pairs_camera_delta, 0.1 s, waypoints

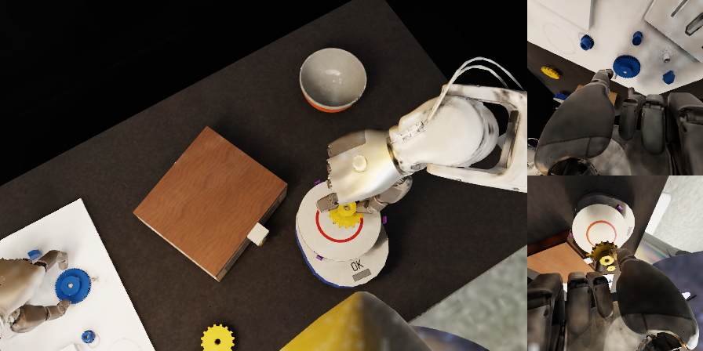R 126 45 787, 2 38 92, 98 15 -8, 24, tips -43 -77 194, -40 -112 198, -22 -78 99, -2 -81 93, 16 -87 81. L -341 185 882, 20 26 94, -18 -94 29, 50, tips -49 67 193, -47 130 199, -20 79 100, 0 81 94, 18 85 83. Camera 955, 0 -30 -95

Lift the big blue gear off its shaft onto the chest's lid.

R: position x=+0 y=+0 z=+0 rotation rx=+0.2 ry=-0.6 rz=+0.1 grip=-24 thumb thumb_x=+0 thumb_y=+0 thumb_z=+0 middle middle_x=+0 middle_y=+0 middle_z=+0 little little_x=+0 little_y=+0 little_z=+0 | L: position x=+0 y=+2 z=+2 rotation rx=-0.3 ry=+0.0 rz=-0.1 grip=+2 thumb thumb_x=+0 thumb_y=+1 thumb_z=+0 index index_x=+0 index_y=-1 index_z=+0
